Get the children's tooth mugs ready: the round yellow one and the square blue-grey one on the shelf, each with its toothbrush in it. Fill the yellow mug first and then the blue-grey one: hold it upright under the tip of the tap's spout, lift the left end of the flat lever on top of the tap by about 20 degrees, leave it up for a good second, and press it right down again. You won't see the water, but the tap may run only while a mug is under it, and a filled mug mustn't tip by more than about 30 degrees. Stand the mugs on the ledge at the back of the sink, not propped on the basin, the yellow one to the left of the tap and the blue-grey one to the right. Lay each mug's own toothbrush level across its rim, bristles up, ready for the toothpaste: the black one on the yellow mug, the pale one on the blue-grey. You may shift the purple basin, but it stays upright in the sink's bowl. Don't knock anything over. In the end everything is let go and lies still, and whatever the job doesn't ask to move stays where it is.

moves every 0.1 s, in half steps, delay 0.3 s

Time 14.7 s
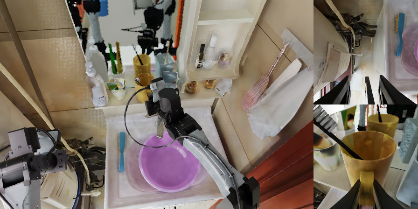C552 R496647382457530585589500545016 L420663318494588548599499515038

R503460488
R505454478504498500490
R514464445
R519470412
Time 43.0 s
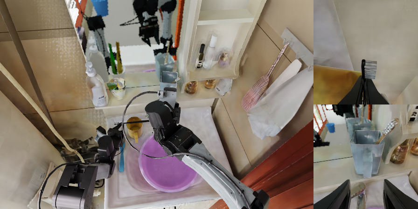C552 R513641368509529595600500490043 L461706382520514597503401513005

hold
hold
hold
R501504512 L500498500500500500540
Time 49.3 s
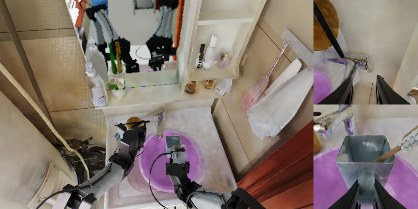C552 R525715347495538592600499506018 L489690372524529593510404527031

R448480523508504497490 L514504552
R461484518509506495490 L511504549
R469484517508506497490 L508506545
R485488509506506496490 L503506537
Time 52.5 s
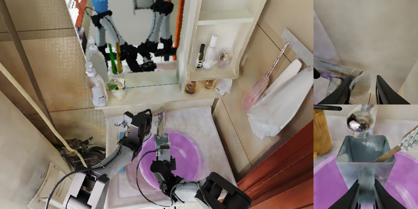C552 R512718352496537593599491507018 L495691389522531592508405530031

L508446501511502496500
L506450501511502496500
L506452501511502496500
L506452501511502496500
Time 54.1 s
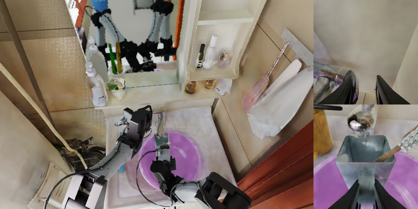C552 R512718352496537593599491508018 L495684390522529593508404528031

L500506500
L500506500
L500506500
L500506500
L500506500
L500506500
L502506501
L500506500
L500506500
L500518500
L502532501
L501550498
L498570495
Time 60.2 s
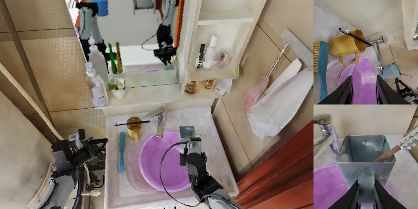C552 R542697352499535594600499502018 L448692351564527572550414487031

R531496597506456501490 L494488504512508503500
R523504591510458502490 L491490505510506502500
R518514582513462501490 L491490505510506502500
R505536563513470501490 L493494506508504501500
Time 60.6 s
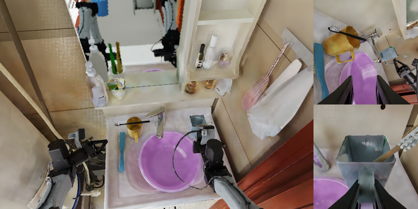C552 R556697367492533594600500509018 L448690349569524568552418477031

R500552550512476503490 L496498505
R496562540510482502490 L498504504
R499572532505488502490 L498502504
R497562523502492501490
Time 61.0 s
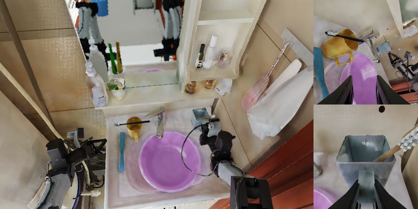C552 R562701379480526595598500521018 L448688349570522567552420472031

R495552515500494500490
R498538510
R497536507501496498490
R495538506
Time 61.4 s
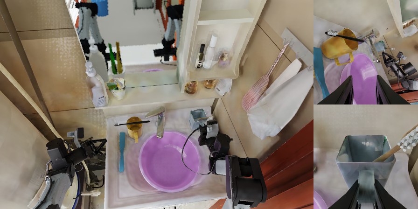C552 R561710383476521595597499525018 L448689349571522567552420471031

R494540504
R495534502
R495526502
R496522500
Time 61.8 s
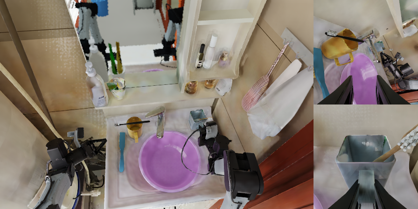C552 R562713384476518595597497525018 L448689349571522567552420471031

R496520500
R496520500
R496522500
R496518500
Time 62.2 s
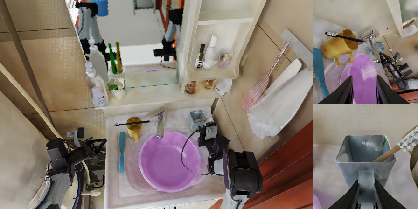C552 R562714384476518595597497525018 L448689349571522567552420471031

R495508502
R497500503
R497496503
R498496504
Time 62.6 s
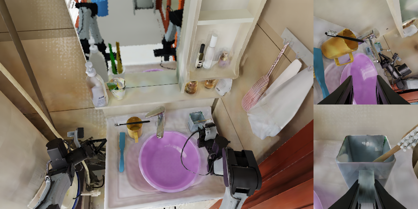C552 R561717384475521595597498526018 L448689349571522567552420471031

R501496503
R501496503
R501496503
R501496503
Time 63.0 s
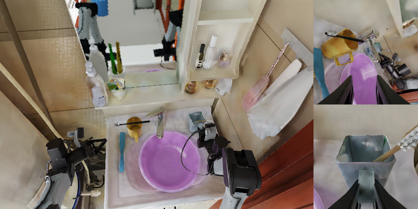C552 R561717384474521594596498527018 L447689349571522567552420471031

R501496503
R501498503
R501496503
R501498503503500499521
R501498503503500499521
R499500502500500500516
R501508498
R499508497
R499508497
R501506498
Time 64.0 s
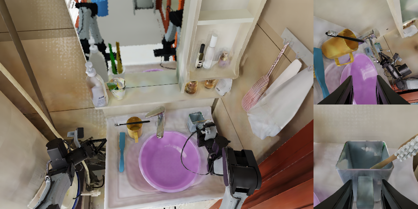C552 R561716384474518595596497527037 L447689349571522567552419471031

R501506498
R504500486
R507494475
R512484453
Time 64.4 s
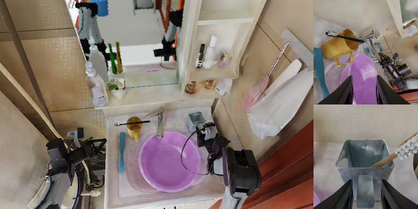C552 R561716384474519595596497527037 L447689349571522567552419471031

R518468436
R522442427
R520432421506504501500
R512442439506516507500
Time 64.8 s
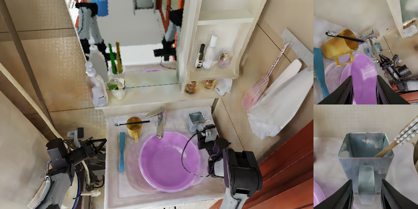C552 R562718381474522594596499527037 L447689349571522567552419471031

R503456460503526512500
R500474485498544523500
R501482498497558531500
R508482506497572536500
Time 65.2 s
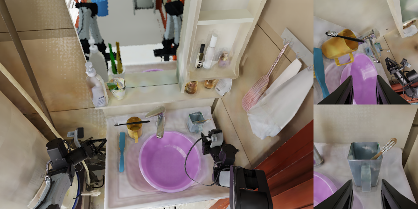C552 R564708371477519595597499524037 L447689349571522567552419471031

R523480508498582539500
R528462515505586537500
R533444519512590538500
R533446515512590538500
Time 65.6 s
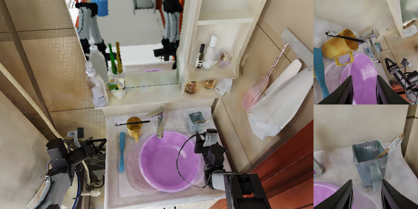C552 R558709371493524597599511504037 L447689349571522567552419471031

R530450511513590539500
R527452508515590540500
R523458508515590540500
R519456506520588539500
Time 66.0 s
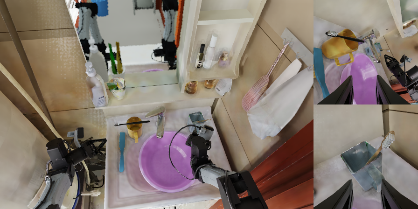C552 R556706375524530592592524468037 L447689349571522567552419471031

R513448510527588538500
R507448510531584538500
R500448515538580537500
R499454517543566532500
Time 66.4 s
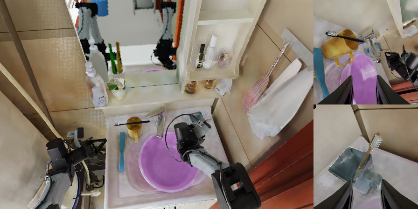C552 R556705376550541576572529437037 L447689349571522567552419471031

R496462518545552527500
R500472511537534516500
R501478507530522507500
R503480503520512500500
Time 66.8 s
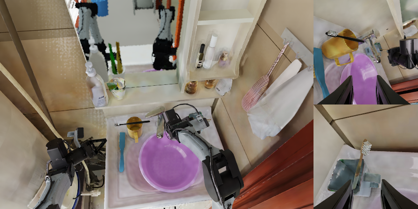C552 R556701378570550551537536414037 L447689349571522567552419471031

R504482502513508495500
R504482502510506493500
R504484502508504492500
R504486502507504494500
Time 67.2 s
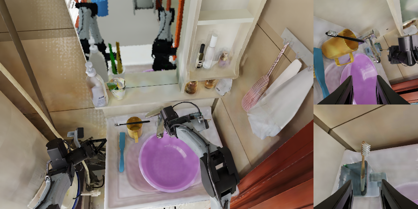C552 R556700379571551549525547415037 L447689349571522567552419471031

R503490499504502495500
R502494501
hold
hold
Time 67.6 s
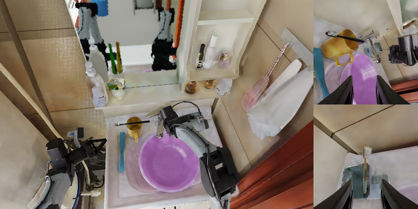C552 R556698379573547549524549417037 L447689349571522567552419471031

hold
hold
R506508507501498498489
R514516513504496495489
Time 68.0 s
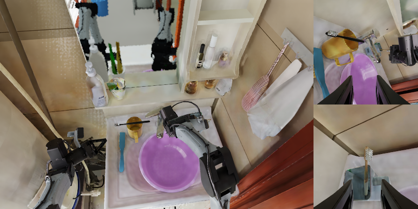C552 R556697379574546549524550417037 L447689349571522567552419471031

R529532517503492488494
R546550514497490481500
R558544508490492478500
R557534504486492478500
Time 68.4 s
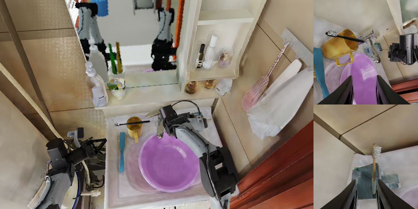C552 R555698383572543555525557422027 L447689349571522567552419471031

R548526501486494483500
R541526501484494486500
R538526504485496489500
R535532505485498493500
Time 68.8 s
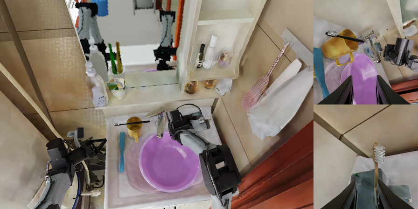C552 R560704387572536559531560426027 L447689349571522567552420471031

R531538505485496495500
R528540506486496498500
R522534501487496499500
R515532496487496499500
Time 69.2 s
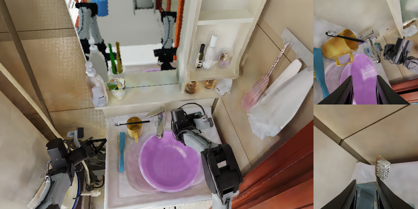C552 R565703389573533559533559426027 L447689349571522567552420471031

R509530495488496501500
R509530495490496502500
R509530495490496502500
R509528495490496502500
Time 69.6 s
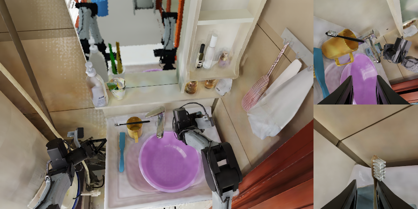C552 R567705391574533559534557425027 L447689349571522567552420471031

R507524494493496501500
R503516497
R501508498
hold
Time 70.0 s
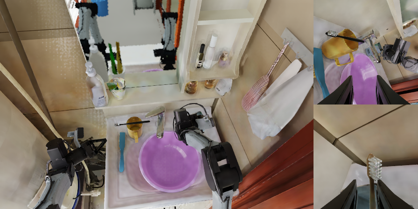C552 R568707390573535558534555424027 L447689349571522567552420471031

hold
hold
hold
R503490499
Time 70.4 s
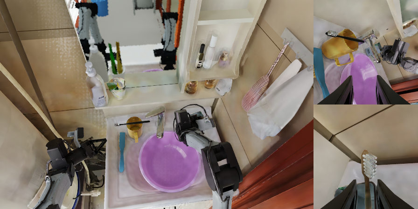C552 R568709390572536559535554423027 L447689349571522567552420471031

R503484497
R508486497
R514486498
R510486498
R504482500
R499480502
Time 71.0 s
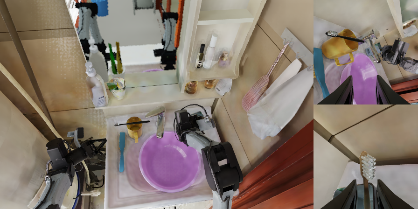C552 R569709390573536558535553423027 L447689349571522567552420471031

R497480501
R497480501
R497480501
R500480500
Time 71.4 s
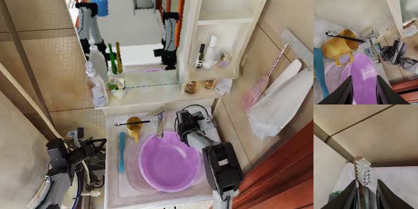C552 R570710389573536558535552422027 L447689349571522567552420471031

R497480501
R498484499
R500492500
hold
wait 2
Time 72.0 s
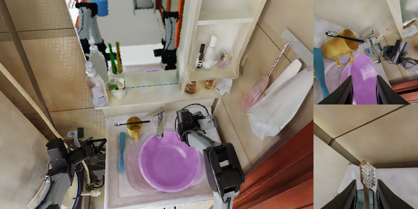C552 R570707390573536559535554423027 L447689350571522567552420471031

R497500501500500500474
R498498504500500500474
R498498504500500500492
R498498504500500500493
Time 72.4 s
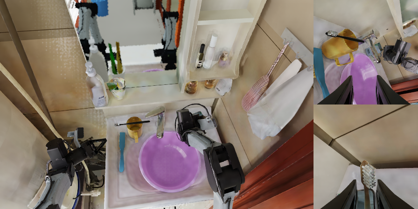C552 R570707390573536559535554423018 L447689350571522567552420471031

R499484502500500500493
R501470498
R504448495
R505428494
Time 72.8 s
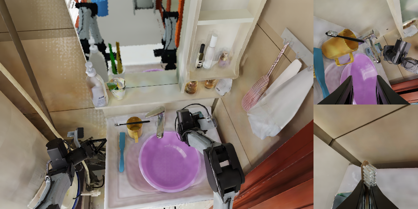C552 R570707389573536558535553423009 L447689350571522567552420471031

R509404489505500502493
R514388484507500503493
R517378481510502502493
R518376480510502502493
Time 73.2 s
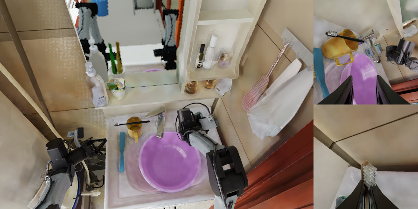C552 R571702386573537557536550421009 L447689350571522567552420471031

R512392483505496498493
R507404490503490493493
R496430500492478479493
R487448510483468469493
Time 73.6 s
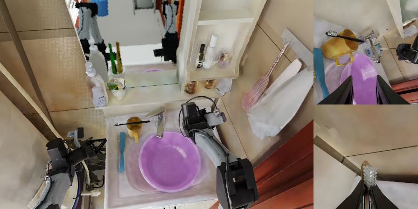C552 R573685382573537558536551422009 L447689350571522567552420471031

R479464513470456454493
R471482511458446442493
R463490514453440433493
R459490514450436430493
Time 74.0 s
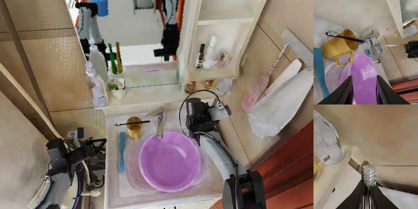C552 R573671382569529566548551428009 L447689350571522567552420471031

R450500513451436428493
R446508513455434430493
R439522510457434430493
R433532507458432433493
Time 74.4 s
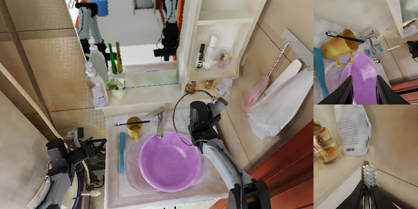C552 R568666383556523580577521440009 L447689350571522567552420471031

R430536504461432435493
R429534503463432435493
R429542501465432436493
R429548501465430436493
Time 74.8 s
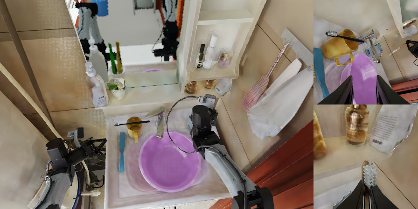C552 R560668384537525590593482467009 L447689350571522567552420471031

R432558500465430436493
R436564500466430439493
R442566503468430440493
R446570504466430439493
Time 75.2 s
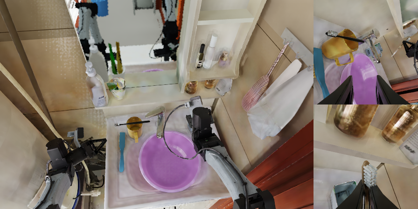C552 R552673383517533593587450502009 L447689350571522567552420471031

R451570511467432441493
R457560518472434446493
R470546524478436451493
R478544525479440453493
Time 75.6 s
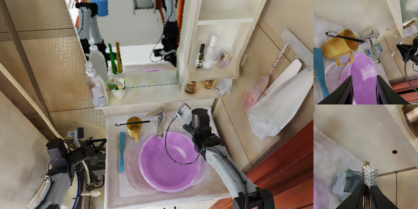C552 R545684381499550587561431540009 L447689350571522567552420471031

R486546527479440453493
R490550528478442455493
R493550530478442455493
R496550529478442455493
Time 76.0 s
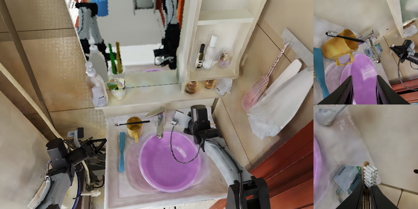C552 R542692382490565576527428565009 L447689350571522567552420471031

R494546528482448461493
R495544526484454467493
R495544522490466478493
R495544517495478487493
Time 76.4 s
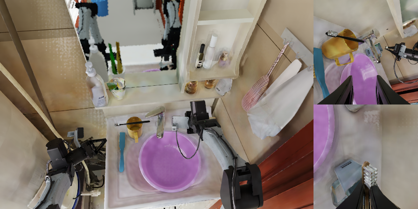C552 R543700384489577562491437577009 L447689350571522567552420471031

R496534514495486496493
R496530509496492500493
R497530507495496502493
R495530506495498502493
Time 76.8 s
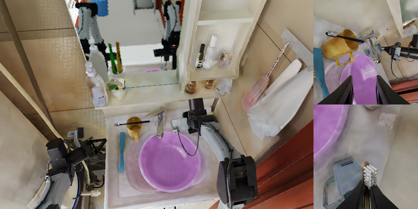C552 R543704386489581558471442576009 L447689350571522567552420471031

R496530505492498503493
R495532502492498503493
R497526503493498501493
R497512501
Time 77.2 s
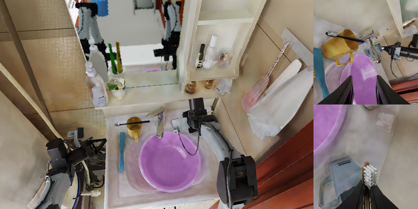C552 R543704386489580558469441575009 L447689350571522567552420471031

hold
R499496502
R499496502
R501496503
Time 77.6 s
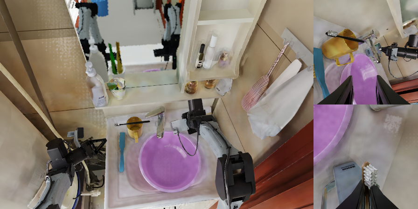C552 R542708386488583555469444577009 L447689350571522567552420471031

R501496503
R501496503
R499496502
R499496502
hold
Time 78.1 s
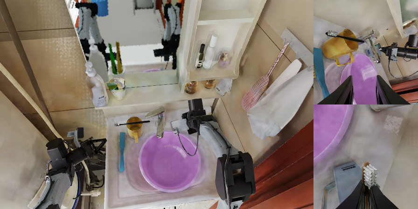C552 R542708386488583555469444577009 L447689350571522567552420471031

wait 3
R499504502
R499510502
R499514502499498497493
R499516502
R498516504
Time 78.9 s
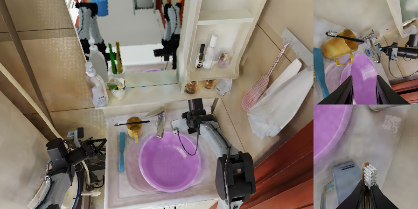C552 R542708387488583555469444577009 L447689350571522567552420471031

R499514502
R500512500
R501512498
R499512497
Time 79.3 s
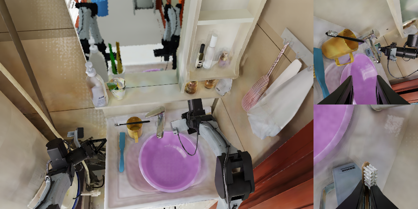C552 R542709387488583555468445577009 L447689350571522567552420471031

R499512497
R500512496
R500512496
R500512496
R501514494
